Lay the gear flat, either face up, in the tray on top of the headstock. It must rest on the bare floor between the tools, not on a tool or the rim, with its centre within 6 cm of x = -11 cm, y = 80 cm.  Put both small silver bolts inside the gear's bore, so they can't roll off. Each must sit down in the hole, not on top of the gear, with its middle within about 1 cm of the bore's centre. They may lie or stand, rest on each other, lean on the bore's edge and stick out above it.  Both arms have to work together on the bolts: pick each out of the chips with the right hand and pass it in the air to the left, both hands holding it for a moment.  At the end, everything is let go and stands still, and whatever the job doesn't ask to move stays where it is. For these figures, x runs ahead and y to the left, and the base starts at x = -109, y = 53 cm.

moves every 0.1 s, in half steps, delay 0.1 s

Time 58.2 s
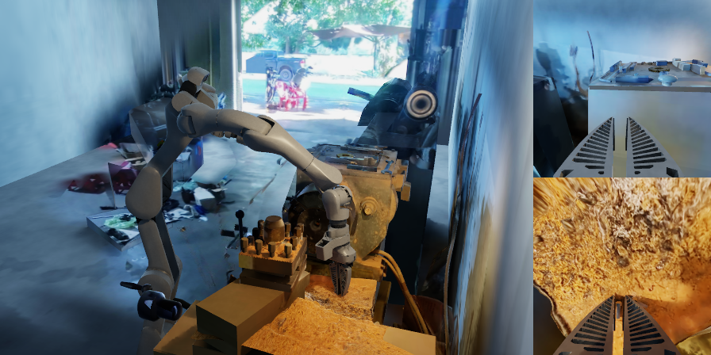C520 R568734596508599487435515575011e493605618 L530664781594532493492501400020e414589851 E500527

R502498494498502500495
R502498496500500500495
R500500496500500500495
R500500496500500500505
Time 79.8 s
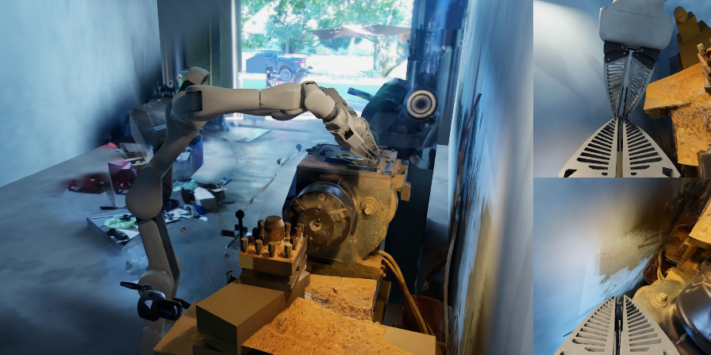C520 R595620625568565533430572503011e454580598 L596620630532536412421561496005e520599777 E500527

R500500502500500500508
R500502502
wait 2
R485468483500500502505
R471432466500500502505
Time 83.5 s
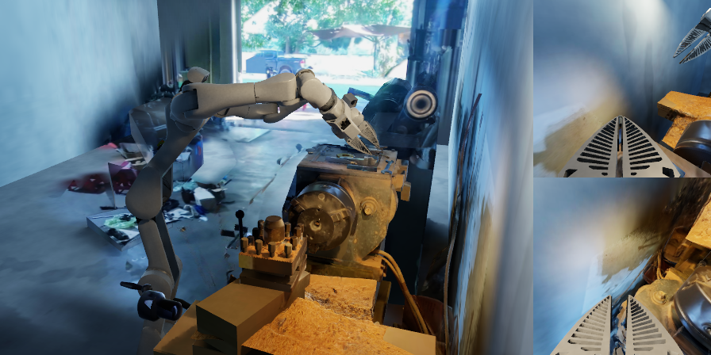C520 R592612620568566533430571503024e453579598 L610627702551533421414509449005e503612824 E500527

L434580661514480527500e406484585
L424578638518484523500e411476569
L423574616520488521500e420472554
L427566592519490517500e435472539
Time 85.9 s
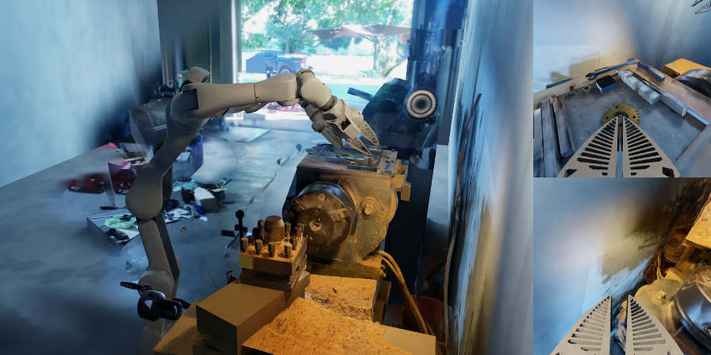C520 R592612620568566533430571503024e453579598 L586649742551559437423499436005e478606845 E500527

L510504497
L510504495
L508502495
L510502495
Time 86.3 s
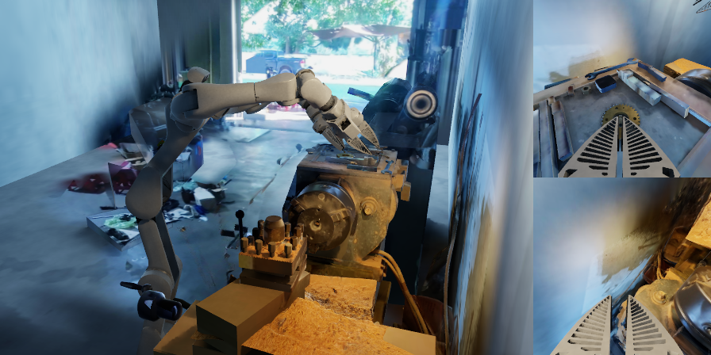C520 R592612620568566533430571503024e453579598 L587649741551559437423499436005e479606844 E500527

L510504495
L510504495
L508504497
L508504497
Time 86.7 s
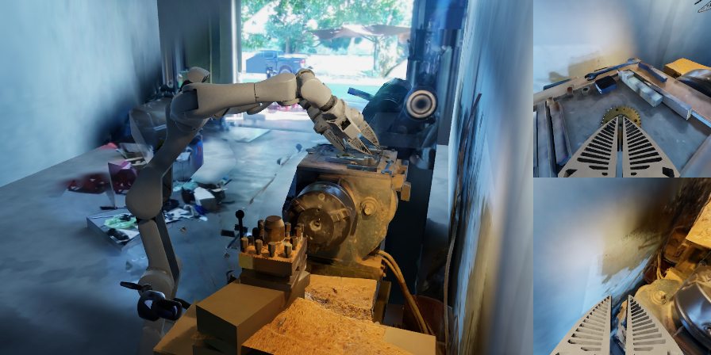C520 R592612620568566533430571503024e453579598 L588650740551559437423499436005e480607843 E500527

L508506497
L508506495
L508506495
L508506495
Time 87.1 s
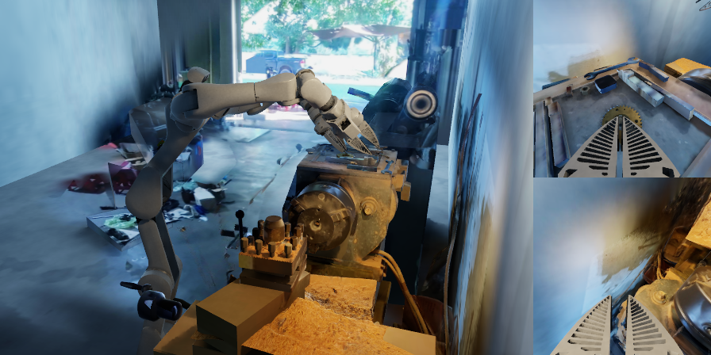C520 R592612620568566533430571503024e453579598 L588651739551559437423499436005e481608843 E500527

L508506497
L508506495
L508508495
L508506495
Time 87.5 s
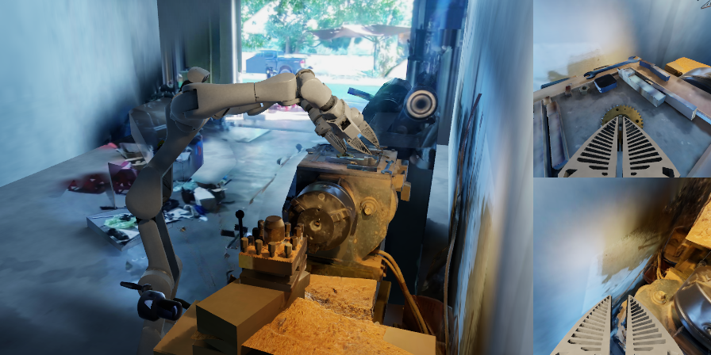C520 R592612620568566533430571503024e453579598 L589653739551559438423499436005e482608843 E500527

L506506496
L504506498
L504506500e496494502
L504506500
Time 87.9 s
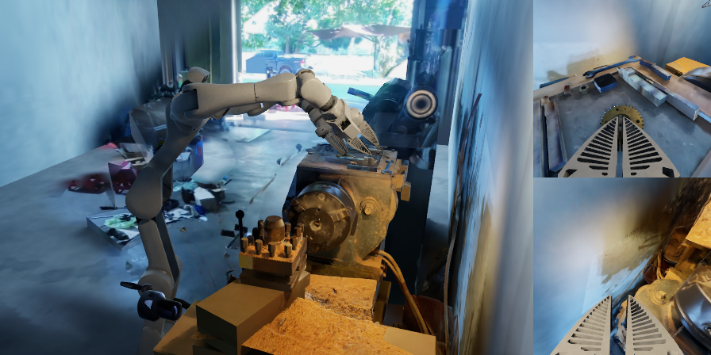C520 R592612620568566533430571503024e453579598 L590654738551559437423499436005e482609842 E500527

L500500500
hold
hold
hold
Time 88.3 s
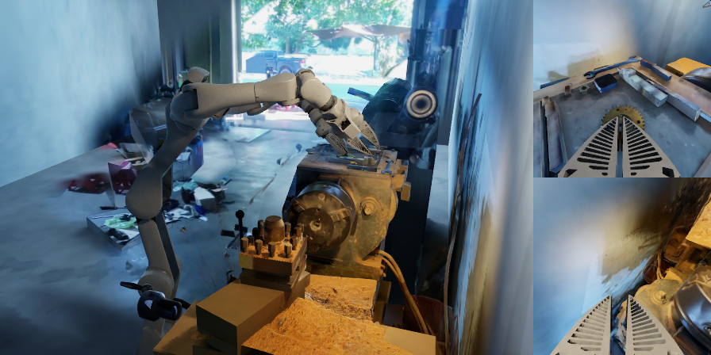C520 R592612620568566533430571503024e453579598 L590654738551559437423499436005e482608843 E500527

L500500500500500500514
L500500500500500500506
hold
hold
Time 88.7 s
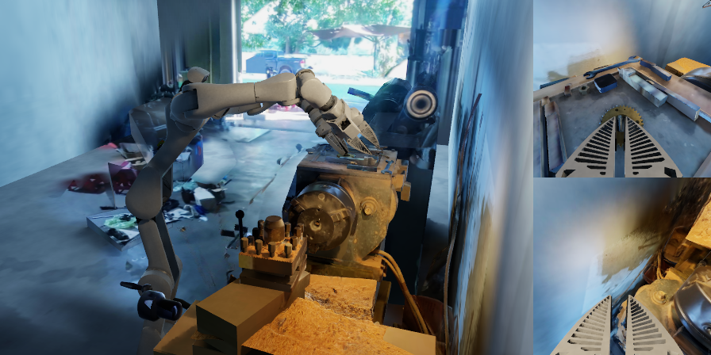C520 R592612620568566533430571503024e453579598 L590654738551559437423499436012e482608843 E500527

hold
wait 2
L493470509504500504500
L485440519509500507500
L482412529513500509511
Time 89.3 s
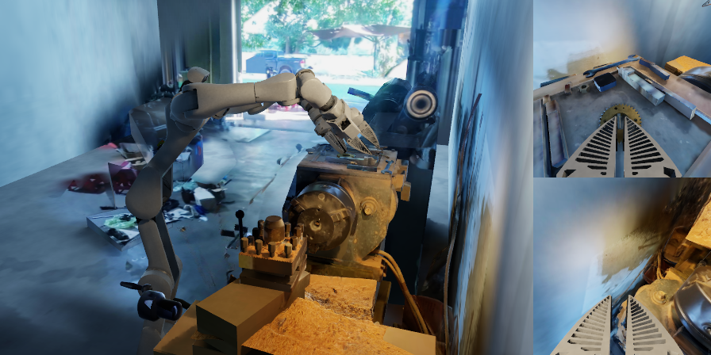C520 R592612620568566533430571503024e453579598 L588651740550562439423498436010e483605842 E500527

L478402534517502513511
L489432519510502505507e515424489
L509442507
L506482502
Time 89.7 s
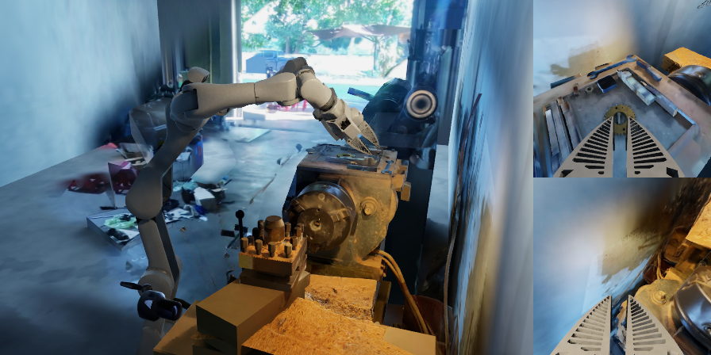C520 R592612620568566533430571503024e453579598 L584638745545570444423499437020e487594840 E500527

L502496500
hold
hold
L502498496
